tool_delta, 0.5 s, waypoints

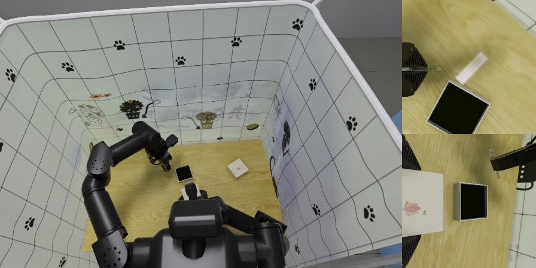R -48 1224 427, -20 77 61, 95 0 31, 89. L -190 1221 574, 1 100 1, 73 0 -68, 5. Camera 1285, 0 84 55, 100 0 0

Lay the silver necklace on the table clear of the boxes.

R500500500500500500492 L466468523500500500495
